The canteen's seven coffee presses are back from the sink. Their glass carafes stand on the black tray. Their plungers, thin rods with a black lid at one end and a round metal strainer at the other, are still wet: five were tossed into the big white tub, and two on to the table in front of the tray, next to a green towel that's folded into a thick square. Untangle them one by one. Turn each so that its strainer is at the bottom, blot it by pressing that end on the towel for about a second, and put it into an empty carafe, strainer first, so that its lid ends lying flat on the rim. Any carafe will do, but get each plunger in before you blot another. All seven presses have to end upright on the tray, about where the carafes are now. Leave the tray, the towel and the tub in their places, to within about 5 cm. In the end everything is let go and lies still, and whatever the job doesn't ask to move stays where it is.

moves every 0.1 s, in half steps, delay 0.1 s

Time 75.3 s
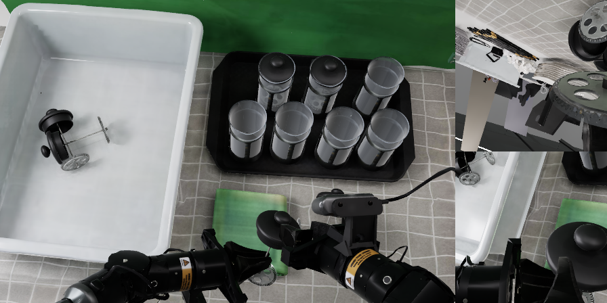C565 R526684304458570557590539519046 L517712299589541519464538585004

R474548544
R477546540
R483538534
R486528527
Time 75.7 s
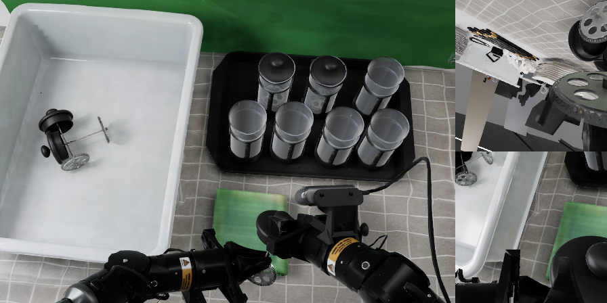C565 R522690309458571557590539518046 L517712299589541519464538585004

R492522523
R495516516
R499512510
R499510508
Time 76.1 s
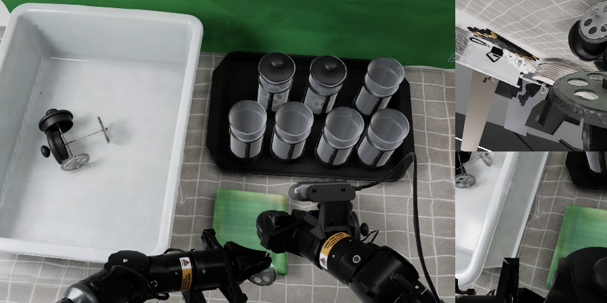C565 R520692311458570557590539518046 L517712299589541519464538585004

R501510508
R499510508
R499510508
R500508506498502500460
R500506504500502500460
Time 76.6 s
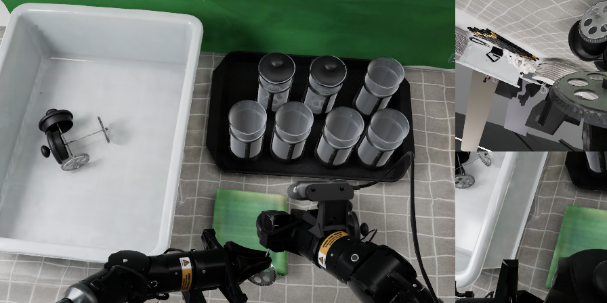C565 R520693312458571557590539518039 L517712299589541519464538585004

R500502502500500500468
R500500500500500502476
R498500500500500500476
R500500502500500500476
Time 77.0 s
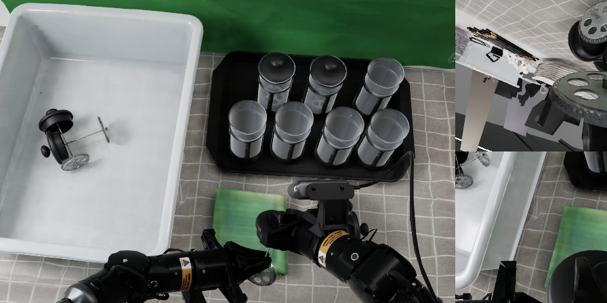C565 R520693312458571557590539517026 L517712299589541519464538585004

L500500500500500500523
L500500500500500500523
L500500500500500500516
hold
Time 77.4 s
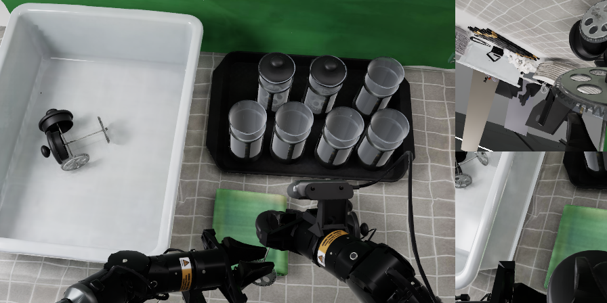C565 R520694312458571557590539517026 L517712298589540519464539585025

R500496500
R500496500
R500496500
L484492499
L468484497
L444476499498496500500
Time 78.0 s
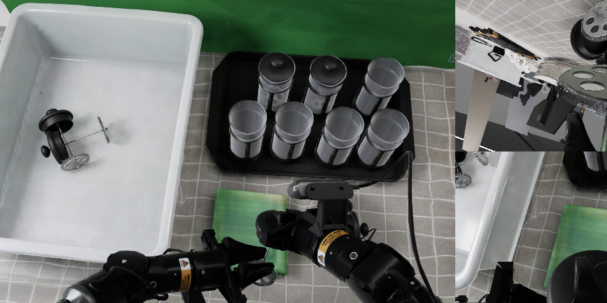C565 R520694312458571557590539517026 L516711298590540519465538586026

L426476500492490501500
L436484499490490501500
L453490520484482497500
L465492543475472494500
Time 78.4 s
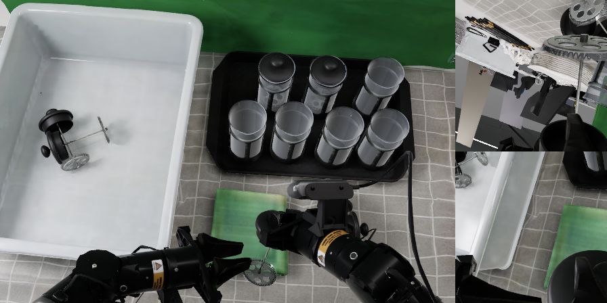C565 R520694312458571557590539517026 L506705299589539522462540583026

L473490558471464490506
L478486570471460488506
L480486576471456486500
L479488582469454487500
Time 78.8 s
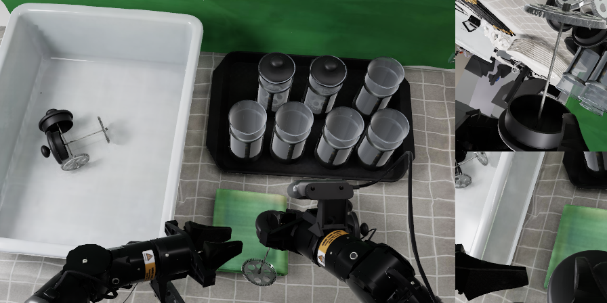C565 R520694312458571557590539517026 L503702306587538531452553570031

L475494582467454485500
L473498583467454485500
R491504509508494499490 L471500581469454485500
R481510518514488499490 L469500581468454483500
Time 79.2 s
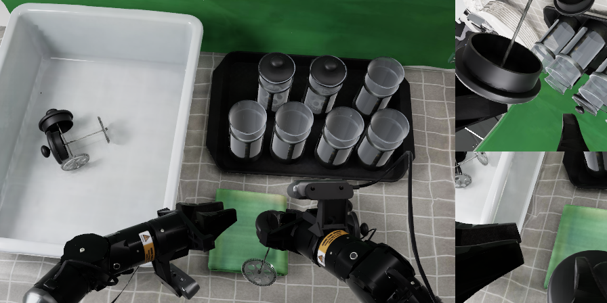C565 R520694312458571557590539518026 L500699317582536544445567549031

R472522530524480494490 L466502579468454483500
R467536539529474492490 L464502577466454481500
R465542541533474489490 L462504573468456481500
R467542541537474489490 L460504572468456479500
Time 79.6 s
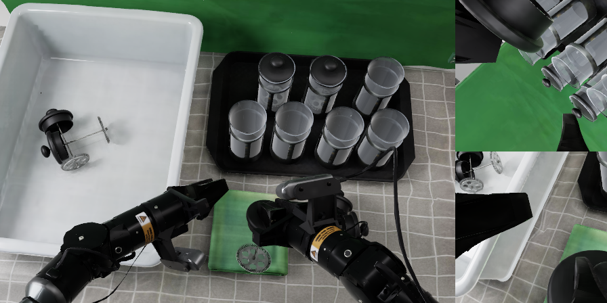C565 R516696317452563561588534533026 L497697327575535556444579526031

R471538539539476487490 L458506570468456479500
R477536536541478485490 L455506568468456477500
R483534534541480485490 L455508566470456476500
R487534531543480484490 L453508564470456474500
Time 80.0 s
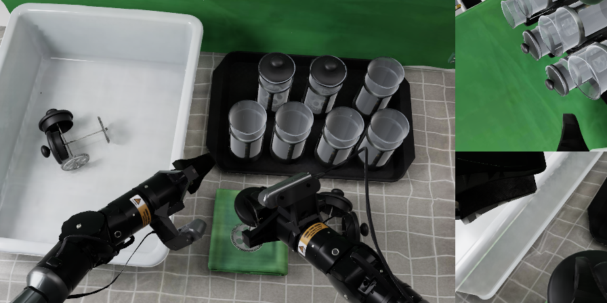C565 R511701323447552567584520550026 L491696336567535566452588502031

R490530525539484485490 L453510562470456474500
R494526519533488485490 L451510560470456474500
R499518512519496490490 L450512556472458474500
R500514506508498495490 L448512554472458472500
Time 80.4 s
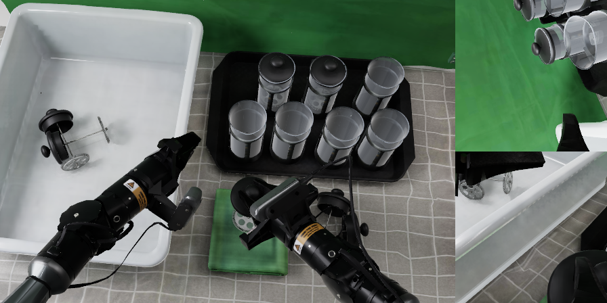C565 R509704327444541572579502561026 L486695345557536574466592481031

R500512502 L448514552472458472500
R500514500 L448514552471456470500
R500516498 L446516549473456470500
R500516498 L446516547473458470500
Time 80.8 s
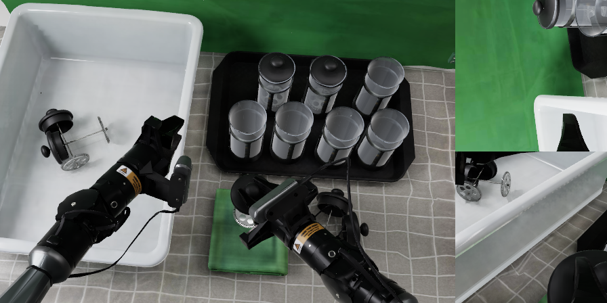C565 R509704328444540573579499561026 L479695352547537580487592464031

R500512498 L446518545475458470500
R500508500 L445518543475458470500
L445520539475458470500
L445520537475458468500
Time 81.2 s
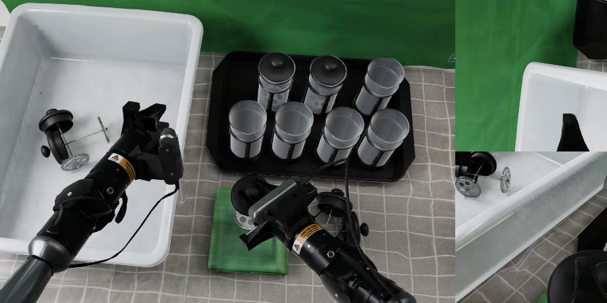C565 R509705328444541572579500561026 L472695358537540584510588454031

L445522535475458468500
L445522535475458468500
L446524531477458468500
L446524529477460468500
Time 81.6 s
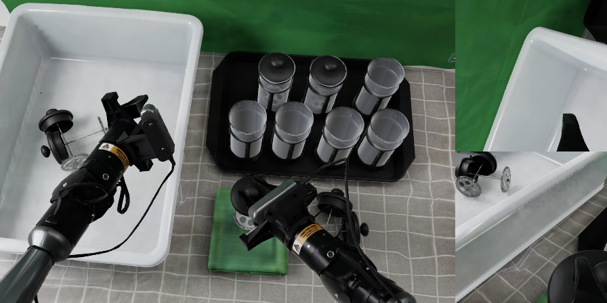C565 R509706328444541572579500561026 L466696363526543586535579450031

L459522519482470477500
L463522517484472479500
L465522515484474481500
L465522515486474479500
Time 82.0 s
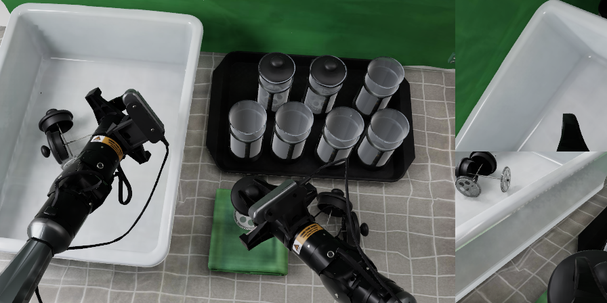C565 R509706328444541572579500561026 L460698366519546587553570451031

L471520512489480487500
L475520510489480487500
L475518510489482489500
L471518510489480487500
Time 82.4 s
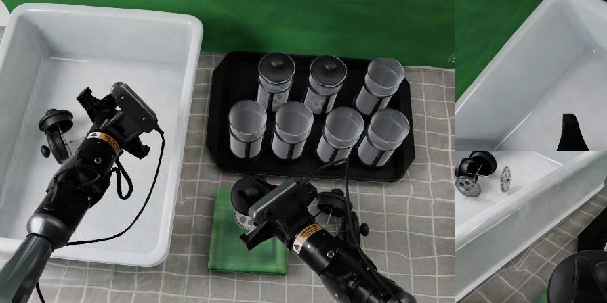C565 R509706328444541572579500561026 L458699367515548586564562454031

L471520510489480489500
L473520510489480487500
L479518508491486493500
L482516505494490497500
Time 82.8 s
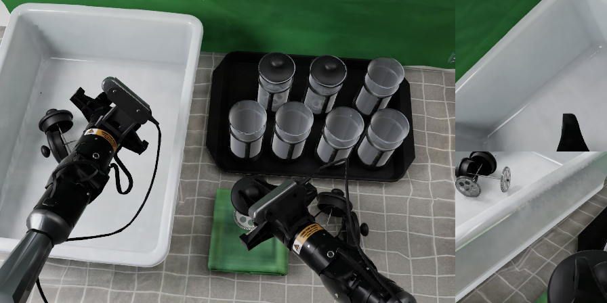C565 R509706328444541572579500561026 L455699368512550586571556458031

L486516503494494499500
L488516503494494500500
L488516503494496502500
L488514503496496500500
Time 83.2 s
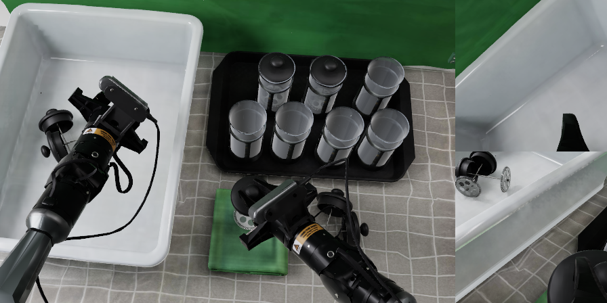C565 R509706328444541572579500561026 L454700368511551586572555458031

L490512503
L494508502
L498506500
hold
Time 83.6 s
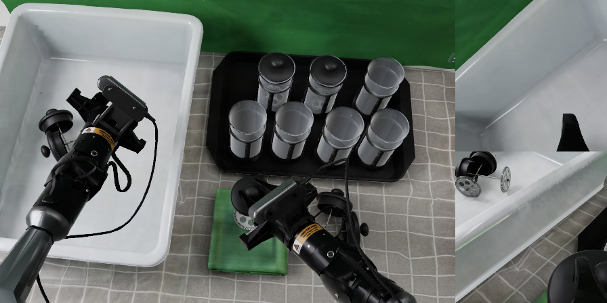C565 R509706328444541572579500561026 L453701369509552585573555459031

hold
hold
L486504503495488490500
R500500498 L475508508490476481500
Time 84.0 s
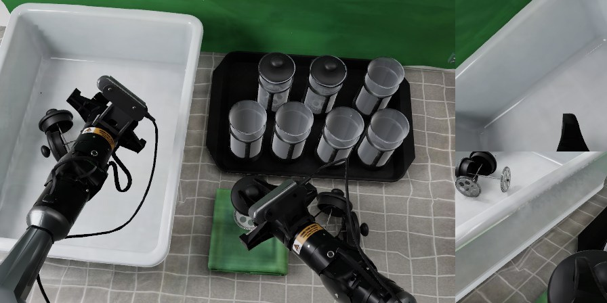C565 R509706328444541572579500561026 L453701369509552585574554459031

L465510511488466471500
L463510511487462467500
L465512511489462465500
L465512509489462465500
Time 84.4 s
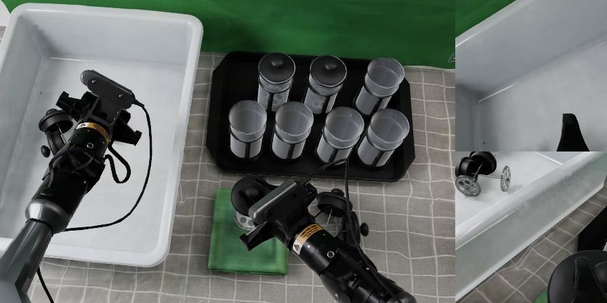C565 R510706328444541572579500561026 L448703370502557582586541470031

L466514507489462465500
L468512507489462465500
L470512504491462467500
L470514504491462467500
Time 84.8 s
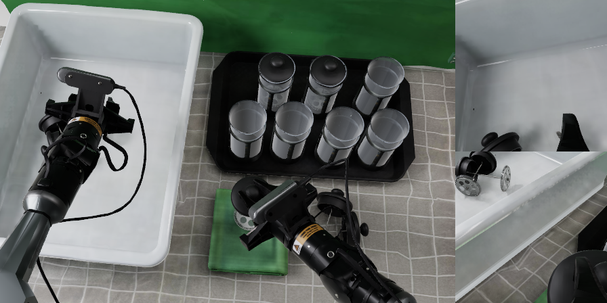C565 R510706328444541572579500561026 L442706372495562578597522488031

L470514502491462467500
L470514502491462467500
L474514500491462465500
L476514500491462465500
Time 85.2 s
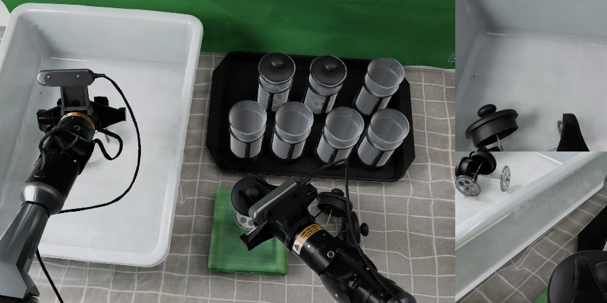C565 R510706328444541572579500561026 L437708372490567574599505509031

L476514500491462467500
L478516500491460467500
L480516498491460467500
L480516496491460467500
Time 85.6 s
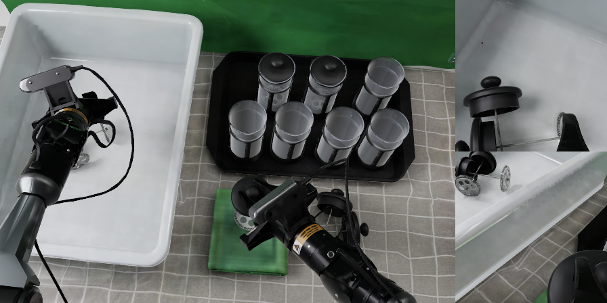C565 R510706328444541572579500561026 L433711372487573568594488531031

L482514496491462469500
L482514496491462469500
L484514495491462469500
L486514495491460469500
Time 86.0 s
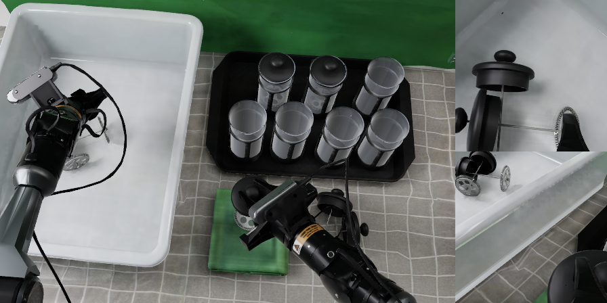C565 R510706328444541572579500561026 L429714371486578561582475552031

L487514493491460469500
L489516493491460469500
L489516493491460469500
L491514493491460469500
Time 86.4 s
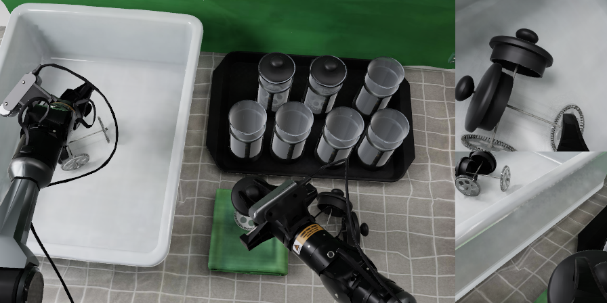C565 R510706328444541572579500561026 L427717370486583554563465570031

L491514493491460469500
L493512493491460469500
L495512492489460469500
L497512490490460471500
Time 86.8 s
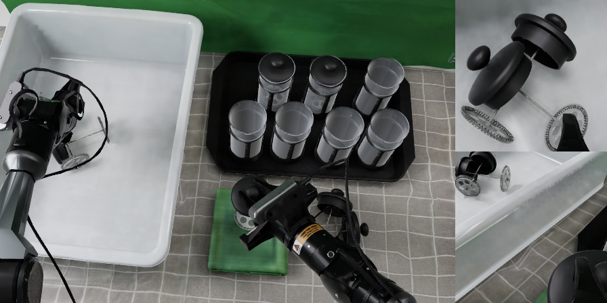C565 R510706328444541572579500561026 L425719369489588547538460583031

L499512490490462471500
L499512490490462471500
L499510492490460471500
L501510490488460471500
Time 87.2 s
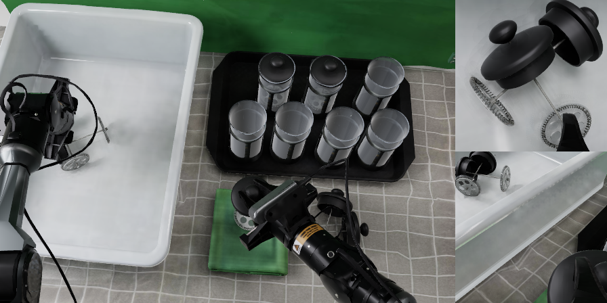C565 R510706328444541572579500561026 L424721368493592540512461591031

L503508490488460471500
L503508490488460471500
L505508490488460471500
L507508489488460471500
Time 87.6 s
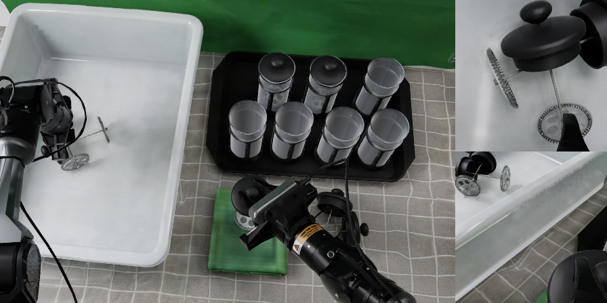C565 R510706328444541572579500561026 L424723367498594533485467593031

L507506491488466473500
L507504493488472477500
L506500496493484487500
L506500496495492492500
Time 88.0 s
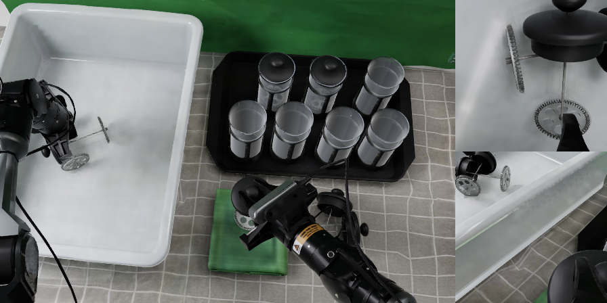C565 R510706328444541572579500561026 L425724366505596528463476590031

L504500498
hold
hold
L504498498
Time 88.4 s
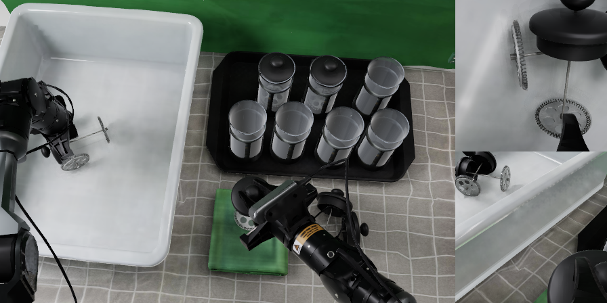C565 R510706328444541572579500561026 L425724366506596527460477589031

hold
hold
hold
hold
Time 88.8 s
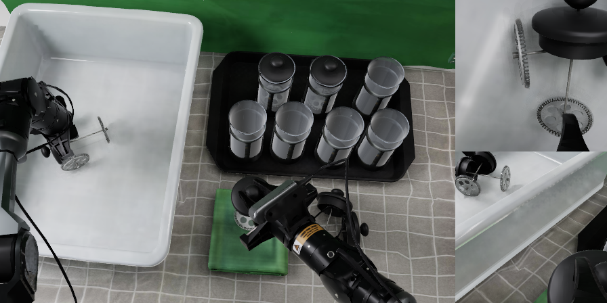C565 R510706328444541572579500561026 L425724365506596527460478589031

hold
R500512500 L505518508498500500500
R500526500498502502490 L509534513496500500500
R500536500 L512558519494500499500
R500546500 L516572523492500499500
R500560498494500499490 L516568525
